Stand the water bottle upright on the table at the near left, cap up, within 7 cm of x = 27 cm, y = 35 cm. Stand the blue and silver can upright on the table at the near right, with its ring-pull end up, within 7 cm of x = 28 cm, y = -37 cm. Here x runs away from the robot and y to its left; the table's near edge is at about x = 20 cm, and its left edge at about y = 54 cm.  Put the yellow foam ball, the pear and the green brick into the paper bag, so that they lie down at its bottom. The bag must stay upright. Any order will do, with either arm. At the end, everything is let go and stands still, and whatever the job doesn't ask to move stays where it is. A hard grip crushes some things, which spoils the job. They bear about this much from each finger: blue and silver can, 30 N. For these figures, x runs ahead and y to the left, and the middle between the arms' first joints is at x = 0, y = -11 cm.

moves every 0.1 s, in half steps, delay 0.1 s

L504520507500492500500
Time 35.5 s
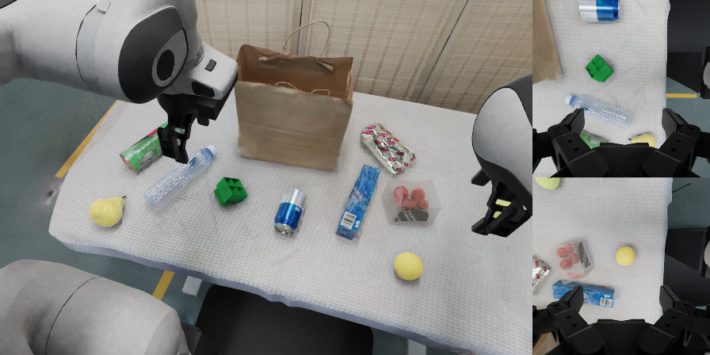C557 R585625319499600502472502404085e552542203 L465626350499600502471501404085e431543236

L508540515500484500500
L510560522500480500500
L511562526500478498500
L511560526500476498500
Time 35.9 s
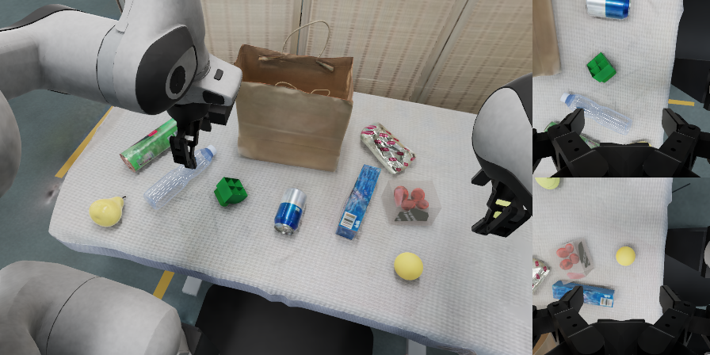C557 R585625319499600502472502404085e552542203 L466633353498600501480501402085e434540240

L510560524500476500500
L512562524500476500500
L512560524500476500500
L512562524500478500500
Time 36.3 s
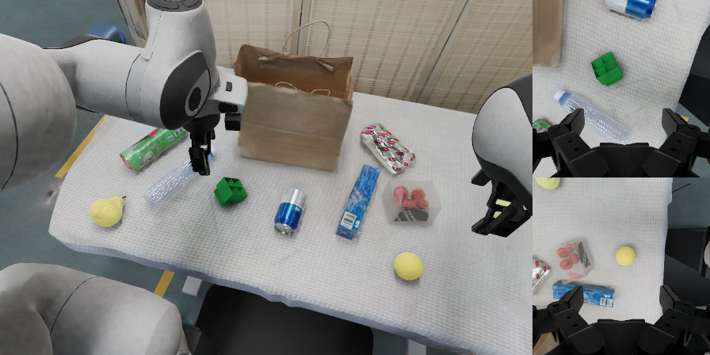C557 R585625319499600502472502404085e552542203 L468647358499600501501501400085e439536253

L512562524500478500500
L514562521501476498500
L514562521501476498500
L515562519500476500500
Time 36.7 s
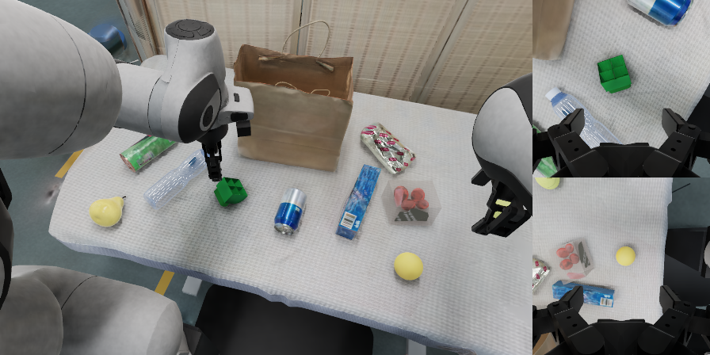C557 R585625319499600502472502404085e552542203 L470660363500600501519501402085e443534266

L515564517500476500500
L513558517500480500500
L507548513500484500500
L507536511500486500500
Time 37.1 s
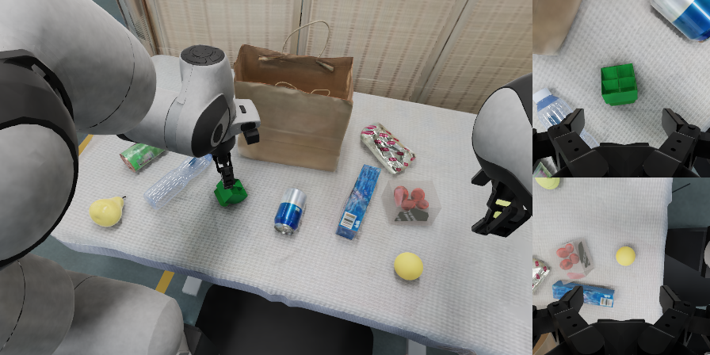C557 R585625319499600502472502404085e552542203 L473673365500600500535500406085e446534280

L506518507500492500500
L503518503500494500500
L501518504500492500500
L501524504500494500500
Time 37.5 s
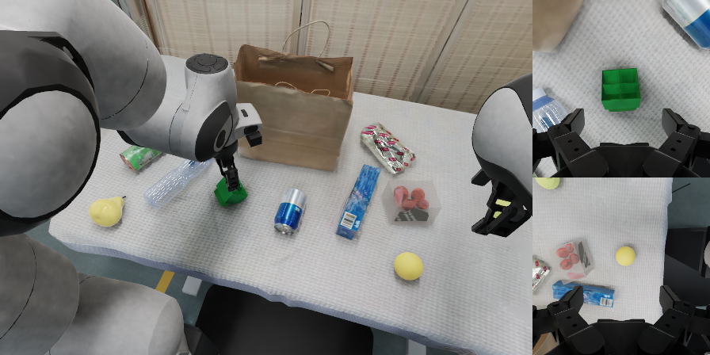C557 R585625319499600502472502404085e552542203 L473677366500600500541500409085e447535286

L503520503500494500500
L503514503
L502514501500496502500
L502516501500494500500
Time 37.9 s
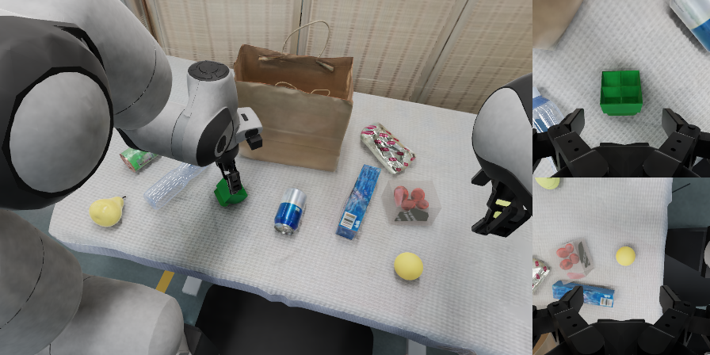C557 R585625319499600502472502404085e552542203 L474681366500600500544500410085e448536289

L503516503
L501508504
hold
hold
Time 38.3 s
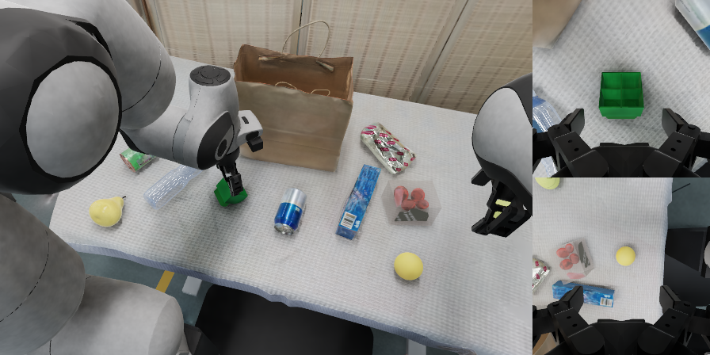C557 R585625319499600502472502404085e552542203 L474683367500600500547500412085e448537292

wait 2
L498516500
L498528500
L499526502
L499518504
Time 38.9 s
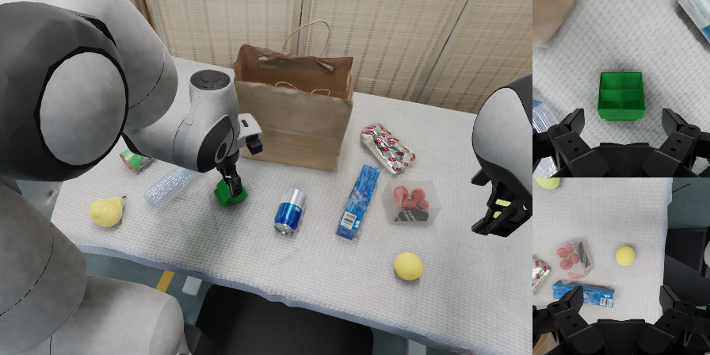C557 R585625319499600502472502404085e552542203 L474687366500600499547499411085e449538295

L499512504
L499518502
L500520502
L500516502
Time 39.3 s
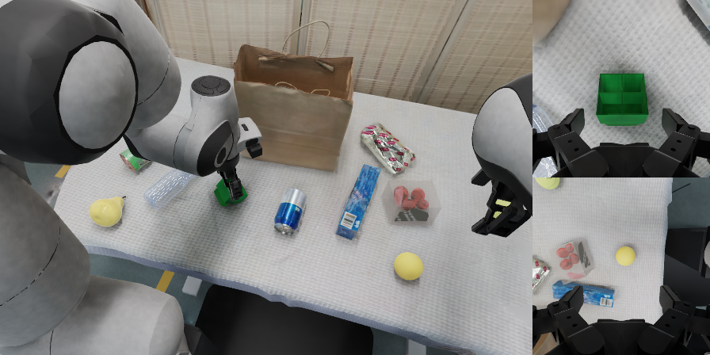C557 R585625319499600502472502404085e552542203 L474690367500600500547499412085e449539299

L500514502
L500512502
L500508502
hold
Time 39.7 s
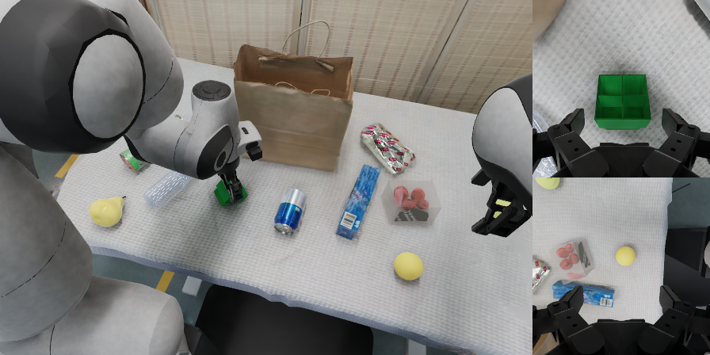C557 R585625319499600502472502404085e552542203 L474692367500600500547499412085e449540301

hold
hold
L500500502500498502460
L500500500500500502460
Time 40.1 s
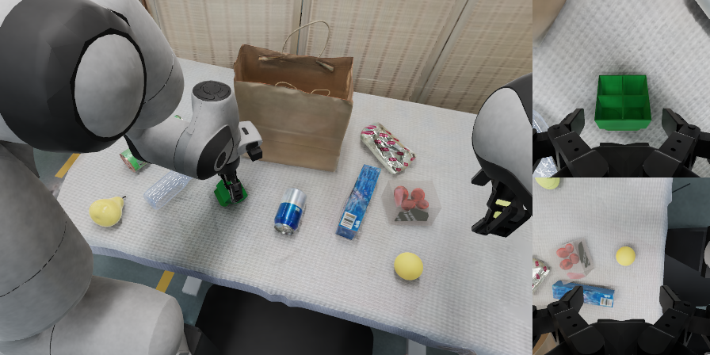C557 R585625319499600502472502404085e552542203 L474692367500600500547500412085e449540302

L500500500500500500460
L498500500500500500460
L498500500500500500460
L500500500500500500460
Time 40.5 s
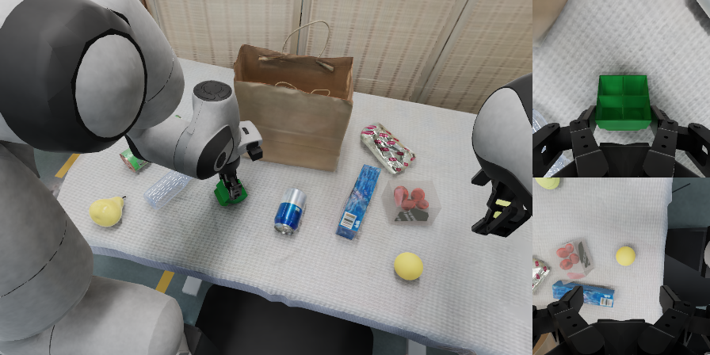C557 R585625319499600502472502404085e552542203 L474692367500600500547500412056e449540301

L500478500500500500460
L500456500500500500460
L504432499500512500490
L509428494500526500490
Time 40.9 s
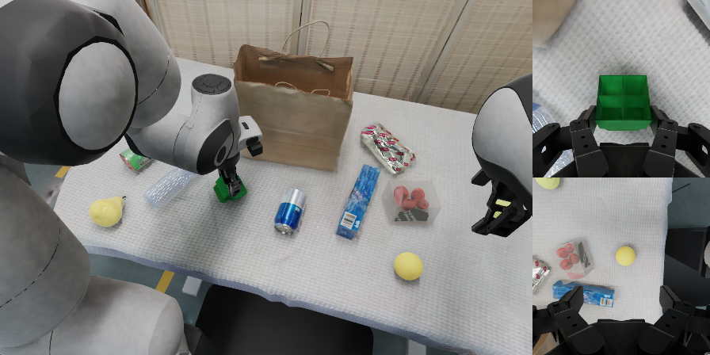C557 R585625319499600502472502404085e552542203 L474687368500600500545500411056e449538296

L517434494500530498490
L521436495498532499490
L530436496498532499490
L532434498500532500490
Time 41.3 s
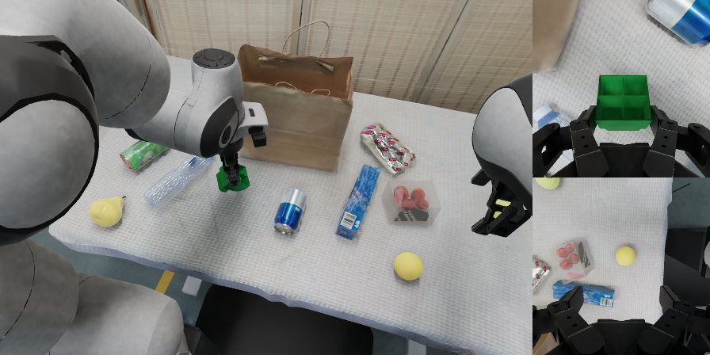C557 R585625319499600502472502404085e552542203 L477673367500600500523500403056e447535283

L534438497500532498490
L534440496498532499490
L536440497498532499490
L537440499500530500490
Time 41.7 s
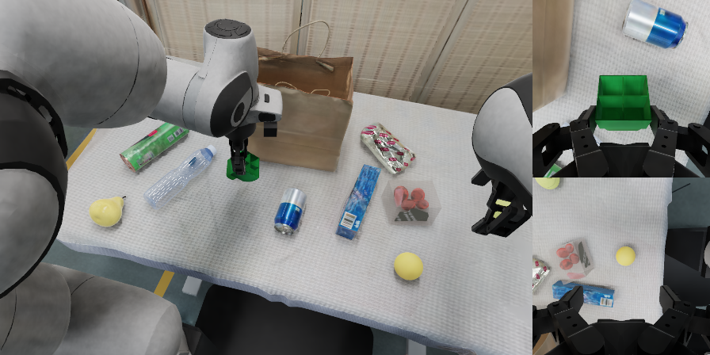C557 R585625319499600502472502404085e552542203 L485660367500600499498499400056e446534275

L538442496500530500490
R500502500 L537442499498532499490
R500516502498496500500 L537442501498532499490
R499530502496492501500 L538440503500532498490
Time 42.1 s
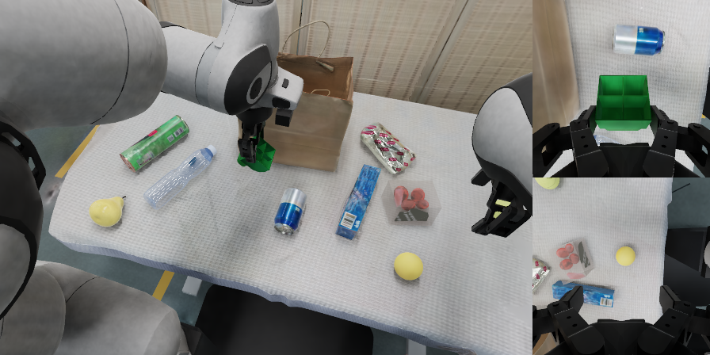C557 R585625319499600502473502404085e552542204 L493648367500600499474499403056e445534270

R500544506496488501500 L538442503500532500490
R500544508497486503500 L536442505498532500490
R500544506497488503500 L535442510498532500490
R500544506497488503500 L536442513498532500490
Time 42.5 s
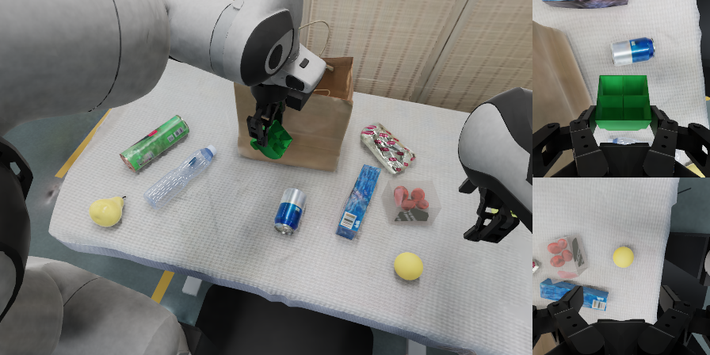C557 R585634319498600499481498402085e554540208 L501636368501600499451499413056e445534270

R498546507496488501500 L535444516500532500490
R500546506494488501500 L534442520500532500490
R500546508494486501500 L529444526498532500490
R500544508497486503500 L528446530498532500490
